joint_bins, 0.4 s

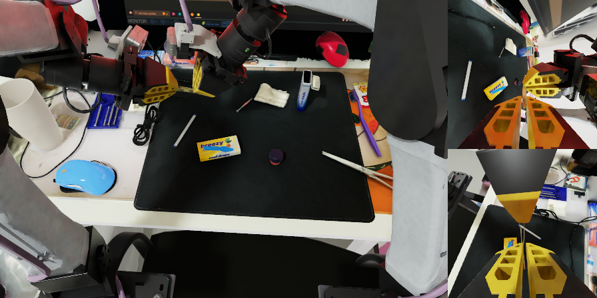R joints 31 117 99 -57 -38 -70, 332 95 149, -13 63 -76, 96 26 5, 4. L joints 13 94 61 -50 64 5, 318 143 162, 26 -86 -44, -8 -47 88, 6. Camera -81 3 544, 57 8 -81, 8 -100 -4

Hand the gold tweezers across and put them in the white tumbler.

128 128 129 127 129 127 0 128 128 127 129 128 128 0
